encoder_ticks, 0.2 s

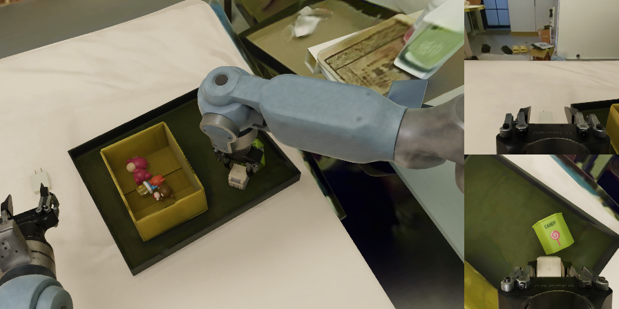R joints -164 -76 119 52 160 -4 76, 635 -120 53, 12 -13 -98, -71 -70 0, 35. L joints 31 -51 6 -89 -58 22 -29, 701 269 150, 90 -1 -44, -1 -100 1, 55. Camera 186 104 892, 49 -22 -84, -41 -91 0
185,1189,3398,2640,3864,2008,2913,35,2405,1473,2115,1036,1386,2302,1717,55

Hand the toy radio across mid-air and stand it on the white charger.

192,1192,3400,2650,3868,2011,2923,0,2405,1473,2115,1036,1386,2302,1717,55
